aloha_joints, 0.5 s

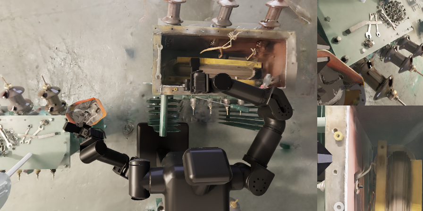R joints -92 -31 97 -101 -177 20 -82, 411 -36 274, 0 0 -100, 0 -100 0, 0. L joints 11 1 63 -135 46 83 51, 177 624 173, 13 73 -68, 92 -34 -20, 12. Camera 293 211 1209, 1 -9 -100, 0 -100 9
[0.196, 0.016, 1.092, -2.362, 0.800, 1.445, 0.897, 0.11, -1.614, -0.537, 1.700, -1.755, -3.084, 0.345, -1.426, 0.00]

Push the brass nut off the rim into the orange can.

[0.193, 0.065, 0.673, -2.352, 0.855, 1.379, 1.028, 0.00, -1.642, -0.535, 1.730, -1.756, -3.096, 0.344, -1.404, 0.00]
